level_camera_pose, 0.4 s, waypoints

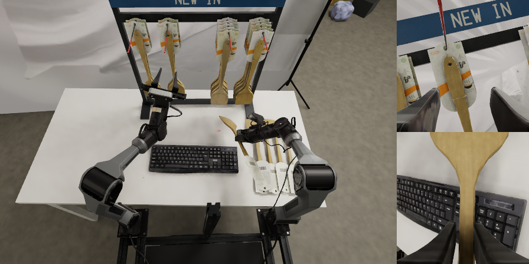R 188 857 474, -61 76 20, 79 60 11, 15. L -110 573 591, 18 -39 90, 96 26 -8, 50. Camera 1016, 0 86 51, 100 0 0
R547714369439576520579560511015 L472643398518461590596526492050

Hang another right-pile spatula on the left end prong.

R516704366419559501558580481000 L474652356564461567574554461050
